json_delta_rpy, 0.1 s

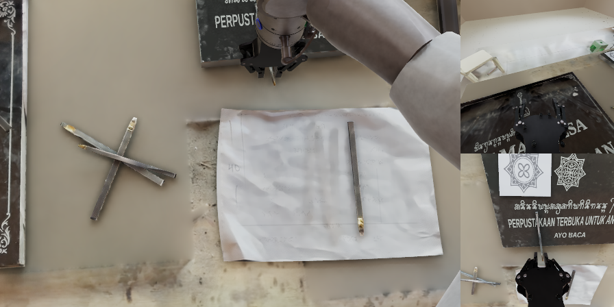R 455 -255 30, 0 0 -100, -2 -100 0, 16. L 475 342 138, 80 -20 -57, -26 -96 -2, 70. Camera 150 -172 757, 24 -3 -97, -6 -100 1

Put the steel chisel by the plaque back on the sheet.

{"right": {"position": {"x": 1.1, "y": -1.1, "z": -0.3}, "rotation": {"roll": 0.0, "pitch": 0.0, "yaw": 2.4}, "grip": 0.25}}
